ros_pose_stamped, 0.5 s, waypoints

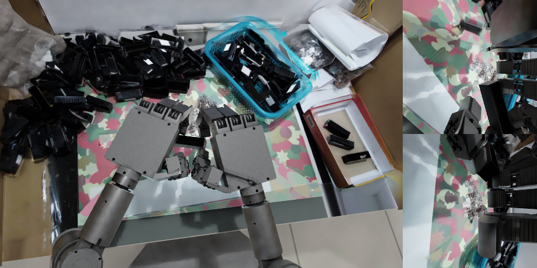R 450 8 134, 34 37 -86, -90 38 -20, 17, tips -59 -77 128, -64 -103 127, -35 -109 116, -6 -90 65. L 460 64 121, -2 -40 -91, 100 -8 1, 39, tips -57 85 126, -63 130 122, -39 155 128, -11 105 33. Camera 276 105 655, 34 -17 -92, -12 -98 13
right_pose: {position: {x: 0.4498, y: 0.0077, z: 0.1343}, orientation: {x: -0.555, y: 0.790, z: 0.055, w: 0.255}}
right_gripper: {position: 0.0170}
right_thumb: {thumb_x: -0.0593, thumb_y: -0.0767, thumb_z: 0.1276}
right_index: {index_x: -0.0636, index_y: -0.1034, index_z: 0.1274}
right_middle: {middle_x: -0.0350, middle_y: -0.1086, middle_z: 0.1163}
right_ring: {ring_x: -0.0056, ring_y: -0.0903, ring_z: 0.0646}
left_pose: {position: {x: 0.4601, y: 0.0636, z: 0.1207}, orientation: {x: 0.719, y: 0.664, z: -0.150, w: 0.143}}
left_gripper: {position: 0.0393}
left_thumb: {thumb_x: -0.0573, thumb_y: 0.0848, thumb_z: 0.1264}
left_index: {index_x: -0.0625, index_y: 0.1305, index_z: 0.1225}
left_middle: {middle_x: -0.0395, middle_y: 0.1549, middle_z: 0.1275}
left_ring: {ring_x: -0.0107, ring_y: 0.1048, ring_z: 0.0335}

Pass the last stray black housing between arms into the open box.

right_pose: {position: {x: 0.4471, y: -0.0381, z: 0.1464}, orientation: {x: -0.557, y: 0.789, z: 0.052, w: 0.253}}
right_gripper: {position: 0.0163}
right_thumb: {thumb_x: -0.0597, thumb_y: -0.0766, thumb_z: 0.1277}
right_index: {index_x: -0.0636, index_y: -0.1035, index_z: 0.1274}
right_middle: {middle_x: -0.0350, middle_y: -0.1083, middle_z: 0.1160}
right_ring: {ring_x: -0.0056, ring_y: -0.0901, ring_z: 0.0639}
left_pose: {position: {x: 0.4745, y: 0.1126, z: 0.1044}, orientation: {x: 0.716, y: 0.667, z: -0.149, w: 0.143}}
left_gripper: {position: 0.0839}
left_thumb: {thumb_x: -0.0584, thumb_y: 0.0695, thumb_z: 0.1378}
left_index: {index_x: -0.0742, index_y: 0.1559, index_z: 0.1298}
left_middle: {middle_x: -0.0522, middle_y: 0.1819, middle_z: 0.1299}
left_ring: {ring_x: -0.0111, ring_y: 0.1048, ring_z: 0.0322}
